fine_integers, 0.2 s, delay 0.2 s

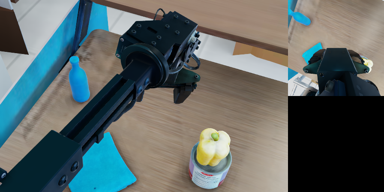R 333 12 149, 17 19 -97, 47 -88 -9, 49. Camera 7 -127 572, 57 29 -77, 45 -89 0
33281,1150,14885,-28913,-7109,-3146,4865

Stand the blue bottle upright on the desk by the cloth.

35596,13286,15137,-28782,-11228,-976,4960
